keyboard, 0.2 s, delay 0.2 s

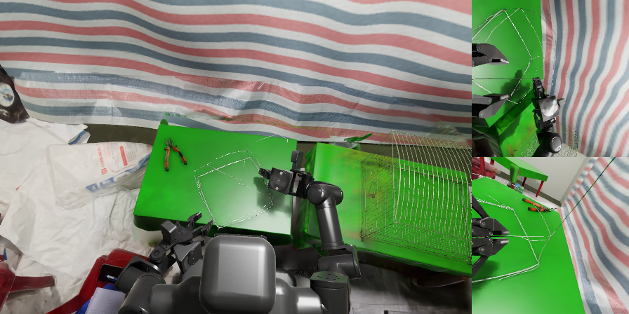R 124 1235 512, -73 48 48, 65 71 27, 4. L -106 1105 271, 62 29 73, 78 -23 -58, 45. Camera 1340, 1 90 43, 100 -1 0

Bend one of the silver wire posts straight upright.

R> x3 L> d6 f3 w7 x45
